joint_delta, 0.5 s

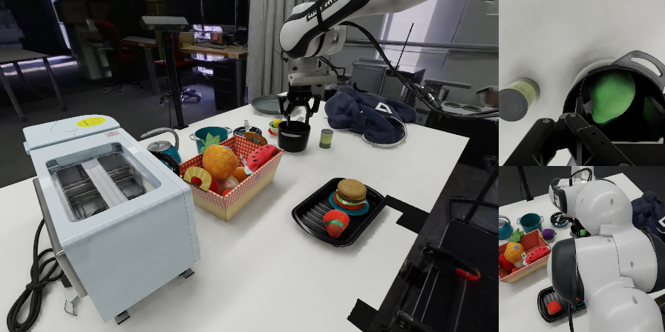R joints -25 47 6 -73 -4 116 19, 682 -262 104, -7 4 -100, 62 78 -1, 63. Camera 246 444 444, 58 -62 -53, -73 -68 0

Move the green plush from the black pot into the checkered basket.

R503558496535499532508501
